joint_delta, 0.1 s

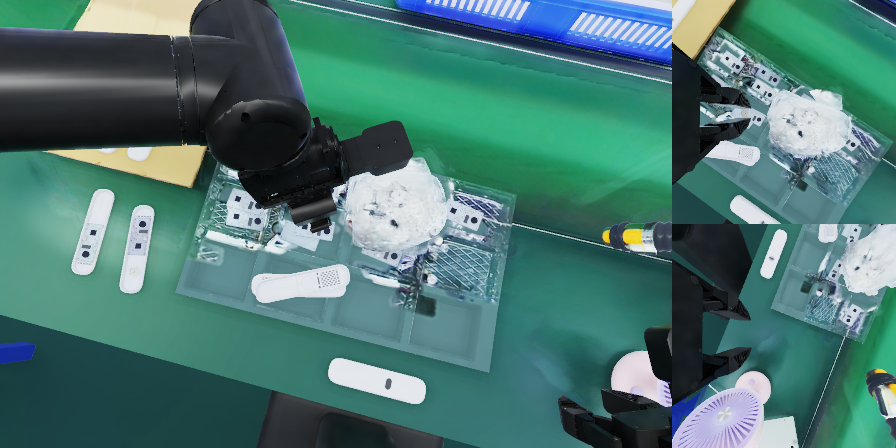R joints 68 -93 -63 -152 -153 45 -71, 215 -222 134, 16 7 -98, 37 -93 0, 49. L joints 62 135 61 -114 113 66 17, 388 178 100, 11 -6 -99, -85 -53 -6, 17. Camera 210 111 692, 27 6 -96, 25 -97 1

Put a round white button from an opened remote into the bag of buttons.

R500500500500500500500501 L503554500532580468565486
